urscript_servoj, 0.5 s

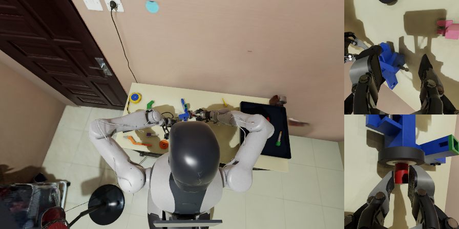R joints -160 57 113 -85 -50 9 -37, 457 -107 44, 24 83 -50, 74 18 65, 20. L joints -17 -47 33 -109 111 -22 20, 354 46 87, 2 -58 -81, -7 81 -58, 52. Camera 26 56 1227, 34 1 -94, -1 -100 -1
servoj([-2.7899, 0.9963, 1.9682, -1.4853, -0.8808, 0.1504, -0.6539]) # right
rq_move(213) # right
servoj([-0.2915, -0.8265, 0.5731, -1.9091, 1.9427, -0.3859, 0.3526]) # left
rq_move(146) # left

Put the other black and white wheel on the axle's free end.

rq_move(255) # right
servoj([-0.3464, -0.8970, 0.5970, -2.1069, 2.1854, -0.5134, 0.2134]) # left
rq_move(132) # left
